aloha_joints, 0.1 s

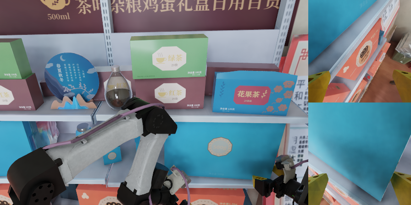R joints -39 183 66 83 -69 -31, 361 -346 -252, 82 53 -19, 54 -84 -2, 94. L joints -41 178 59 83 6 14, 298 -33 -296, 54 -61 -58, -80 -59 -13, 94. Camera -238 8 364, 88 6 -47, 5 -100 -3
[-0.721, 3.108, 1.031, 1.446, 0.101, 0.236, 1.00, -0.689, 3.187, 1.155, 1.452, -1.208, -0.533, 1.00]

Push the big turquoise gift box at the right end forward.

[-0.674, 3.074, 1.009, 1.502, 0.064, 0.248, 1.00, -0.740, 3.152, 1.177, 1.367, -1.221, -0.563, 1.00]
